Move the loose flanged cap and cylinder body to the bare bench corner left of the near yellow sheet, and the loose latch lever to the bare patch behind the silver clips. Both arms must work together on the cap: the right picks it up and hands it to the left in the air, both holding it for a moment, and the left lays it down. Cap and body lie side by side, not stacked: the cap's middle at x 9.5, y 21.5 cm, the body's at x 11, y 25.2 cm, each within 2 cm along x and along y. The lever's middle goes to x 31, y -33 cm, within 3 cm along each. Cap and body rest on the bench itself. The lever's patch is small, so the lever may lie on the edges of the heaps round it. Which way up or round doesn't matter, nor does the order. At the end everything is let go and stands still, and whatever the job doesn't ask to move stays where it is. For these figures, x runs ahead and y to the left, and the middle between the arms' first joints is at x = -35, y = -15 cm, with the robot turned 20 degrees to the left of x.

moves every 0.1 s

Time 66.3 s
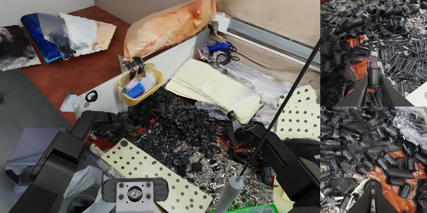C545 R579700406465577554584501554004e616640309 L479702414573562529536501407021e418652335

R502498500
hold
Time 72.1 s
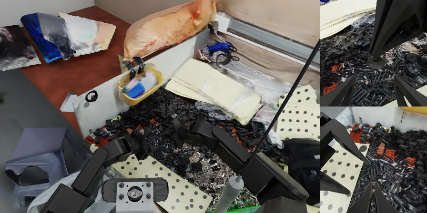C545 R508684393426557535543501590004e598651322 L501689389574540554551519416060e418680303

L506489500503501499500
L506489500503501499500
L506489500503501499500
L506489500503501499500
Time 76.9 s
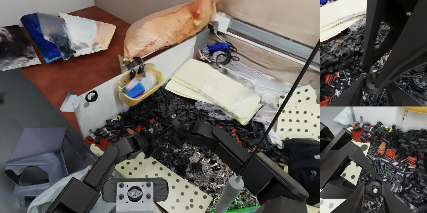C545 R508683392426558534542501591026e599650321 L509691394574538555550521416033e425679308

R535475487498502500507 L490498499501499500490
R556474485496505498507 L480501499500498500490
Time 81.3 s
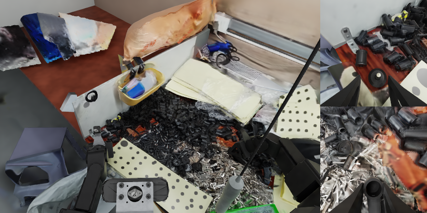C545 R585709391452582530578525557029e617638308 L443708395488564576599499517042e430690285

R496500501500500500472 L507462476504502500500
R496500501500500500472 L508466482504501500500
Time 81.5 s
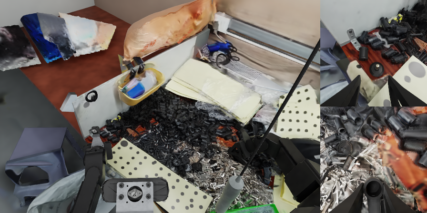C545 R585709392452582530578525557028e617638308 L443702390488563577599499516042e429690282

R497500501500500500472 L506478490503501501500
R497500501 L505487496503501500500
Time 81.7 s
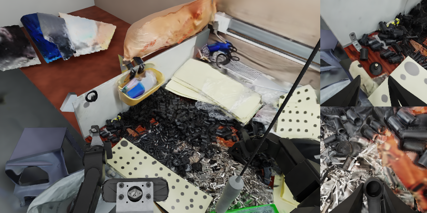C545 R585709392452582530578525557028e617638308 L444699390488562578599499516042e429690281

R498493503 L504495497
R499487505 L503496497
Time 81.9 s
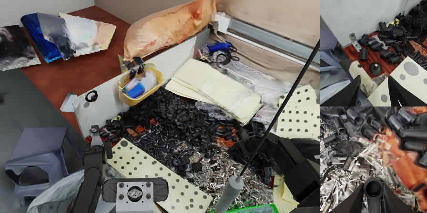C545 R585709391452583529578525557028e617638309 L444699390488562578599498516042e429690281

R501479508 L503496497
R502472511 L503496497
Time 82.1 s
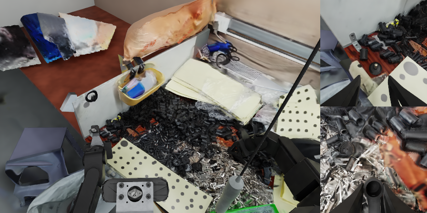C545 R584707392452583528578526557028e617638309 L444698389488562578599498516042e429690281

R503477510503500501490 L503497498
R503486506 L502498499
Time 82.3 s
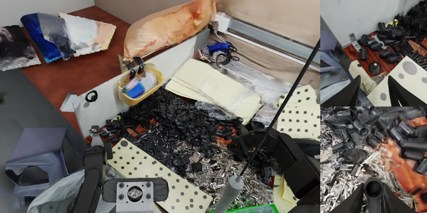C545 R583704394451583528578526557028e617637310 L445698389488561578599499516042e429690280

R506493502
R506493501
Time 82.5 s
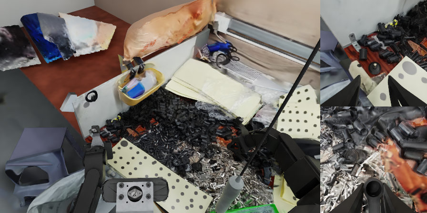C545 R583704394451582528578526557028e617637310 L445698389488561578599499516042e429690280

R506493501
R506494501
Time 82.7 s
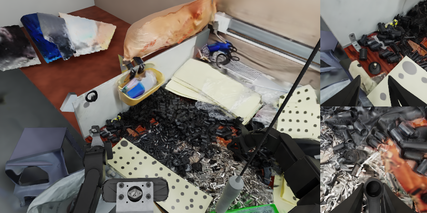C545 R584704394451582529578526557028e617637309 L445698389488561578599499516042e429690280

R506494501
R504495501
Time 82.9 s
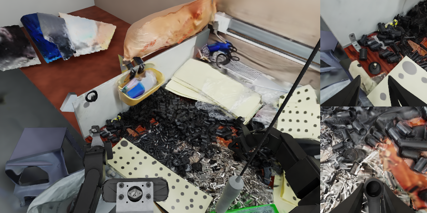C545 R585703394451582529578526557028e617637309 L445698389488561578599499516042e429690280

R501496502
R500498502
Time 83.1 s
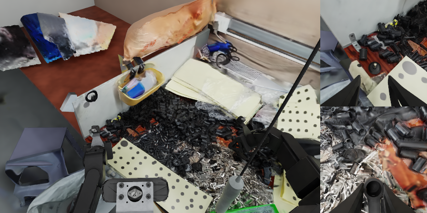C545 R585703394451582529578526557028e617636309 L445698389488561578599499516042e429690280

hold
hold
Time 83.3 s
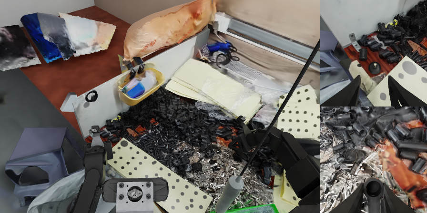C545 R585702394451582530578526557028e617636309 L445698389488561578599499516042e429690280

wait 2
R498500506502496497490
R494500513505492494490
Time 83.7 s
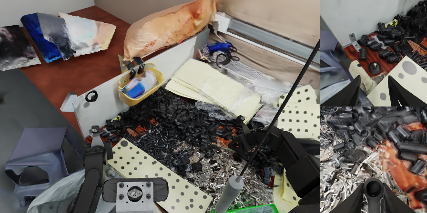C545 R585701395453583530576521561028e617636310 L445698389488561578599499516042e429690280

R492499522509488491490
R484504523511483489490
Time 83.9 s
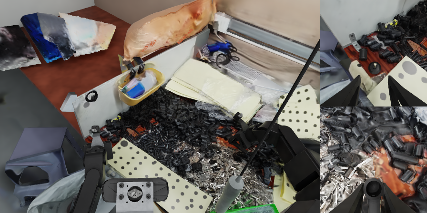C545 R584700400456584533570509570028e615634314 L445698389488561578599499516042e429691280

R483511523511482488490
R487515522510483488490
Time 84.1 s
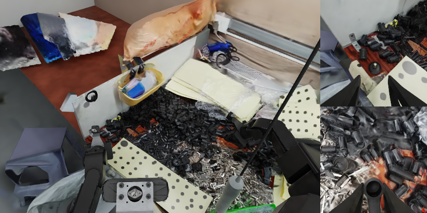C545 R582702404459584535560496580028e612634319 L445698389488561578599499516042e429691280

R492521515505491494490
R495524509500497498490
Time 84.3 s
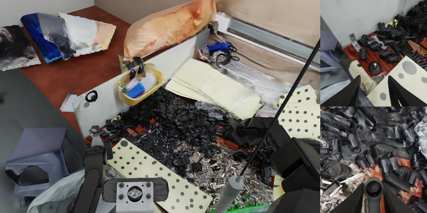C545 R580704408459584537556491583028e609634323 L445698389488561578599499516042e429691280

R500526502
R501522501
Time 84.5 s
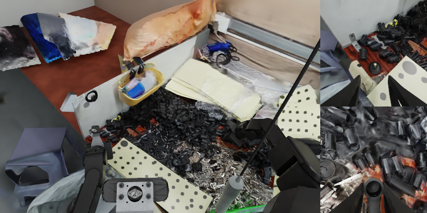C545 R580709408460584536555491583028e607634325 L445698389488561578599499516042e429691280

R500513501
R498507500
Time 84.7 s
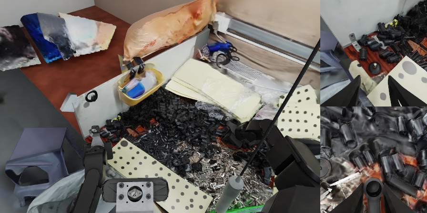C545 R581710408460584536556491582028e606635326 L445698389488561578599499516042e429691280

R497504500499500500514
R497504500499500500514
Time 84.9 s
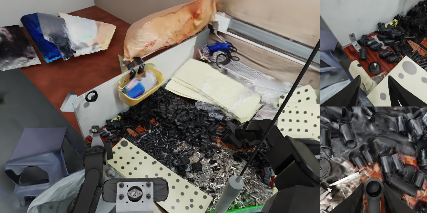C545 R581710408460584536556491582033e606635326 L445698389488561578599499516042e429691280

R497504500499499500513
R496504500
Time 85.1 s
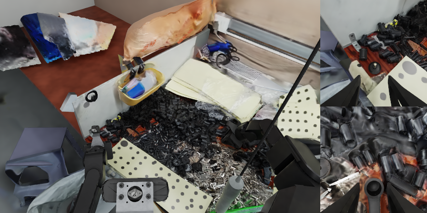C545 R581710409460584536556492583040e605635326 L445698389488561578599499516042e429691280

R496504500
R498503499
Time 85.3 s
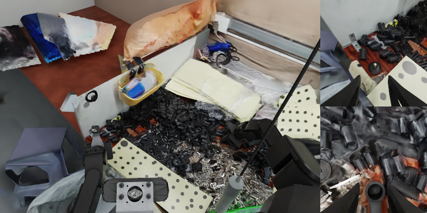C545 R580711409459584535555492583041e605635326 L445698389488561578599499516042e429691280

R500502498
R503496497
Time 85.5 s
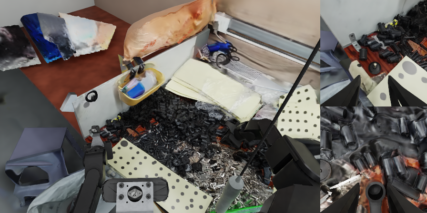C545 R580711408460585535555492583041e605635326 L445698389488561578599499516042e429691280

R504489495
R508474492
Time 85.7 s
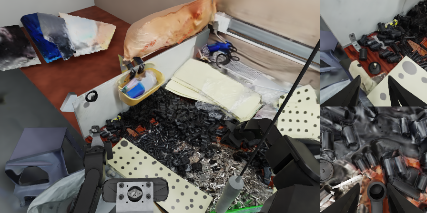C545 R579709408460585534555493583041e606634325 L445698389488561578599499516042e429691280

R513463488
R517464488
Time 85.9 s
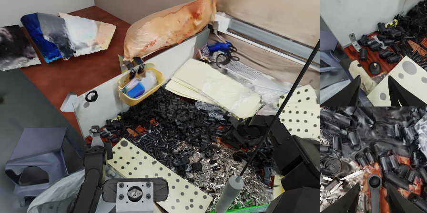C545 R583701407460585535556492583041e610632322 L445698389488561578599499516042e429691280

R513472488
R503487491
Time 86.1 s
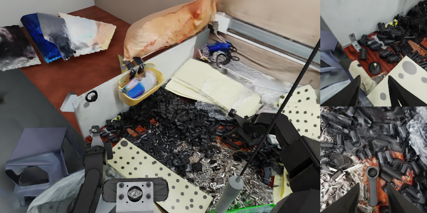C545 R585696406460585535556492583041e613630320 L445698389488561578599499516042e429691280

R499496495
R500501495
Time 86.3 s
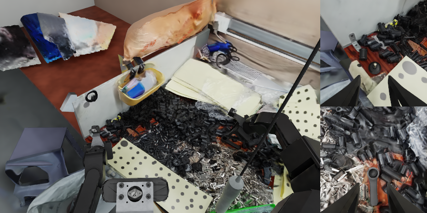C545 R584695405460584535555492583041e613630319 L445698389488561578599499516042e429691280

R501501495
R501501495
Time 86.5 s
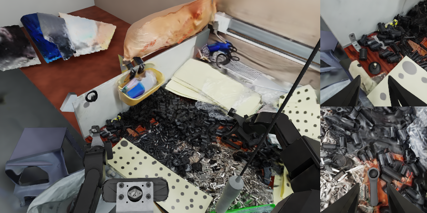C545 R584695405460584535555492583041e613630319 L445698389488561578599499516042e429691280

R502502495
R503502496
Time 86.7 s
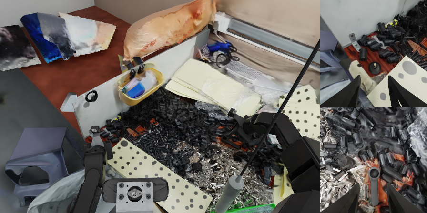C545 R584695405460585535555492583041e614630319 L445698389488561578599499516042e429691280

R503502497
hold
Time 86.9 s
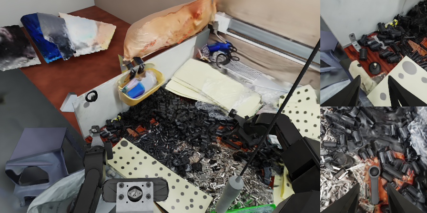C545 R585696404460585535555492583041e614630319 L445698389488561578599499516042e429691280

hold
hold
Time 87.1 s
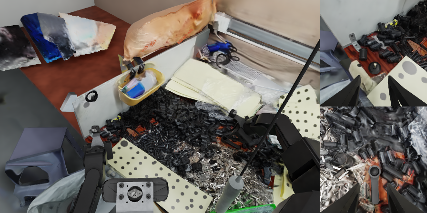C545 R585696404460585535555492583041e614630318 L445698389488561578599499516042e429691280

hold
hold
